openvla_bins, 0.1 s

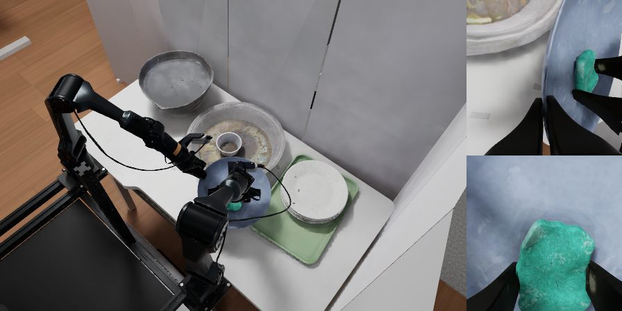R -5 137 1211, -11 32 94, 99 2 11, 56. L -102 63 1216, 60 57 56, 66 5 -75, 4. Camera 1198, 0 -55 -83

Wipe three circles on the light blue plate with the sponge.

136 124 130 128 128 128 103 128 128 128 128 128 128 0
